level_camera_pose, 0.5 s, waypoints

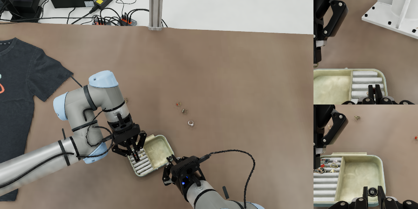R 72 766 124, -33 71 63, 89 0 46, 18. L -52 773 131, 32 70 -63, -89 -1 -46, 7. Camera 844, 2 92 40, 100 -3 0
R518692281467571563589500546018 L487693283532570437411499454007

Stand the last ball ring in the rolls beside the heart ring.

R518691281467571563589500546000 L487695282532570437411499454000
